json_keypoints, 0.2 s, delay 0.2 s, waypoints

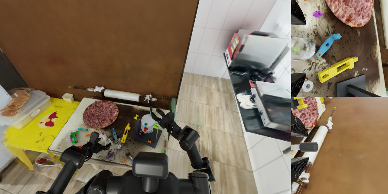R 535 -36 334, 80 58 -18, 59 -81 -1, 40. L 371 357 120, 65 -29 -71, -41 -91 0, 90. Camera -121 26 1207, 68 1 -73, 4 -100 2
{"right": {"points": [439.6, -105.3, 355.3, 517.5, -11.6, 334.2, 552.6, -59.9, 333.8]}, "left": {"points": [293.8, 391.7, 204.9, 348.9, 307.0, 120.2, 393.6, 407.1, 120.0]}}

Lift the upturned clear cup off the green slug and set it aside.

{"right": {"points": [439.0, -104.6, 355.1, 517.7, -11.5, 334.3, 552.4, -60.0, 334.2]}, "left": {"points": [293.9, 392.3, 201.5, 349.4, 309.9, 116.2, 392.2, 405.7, 116.1]}}
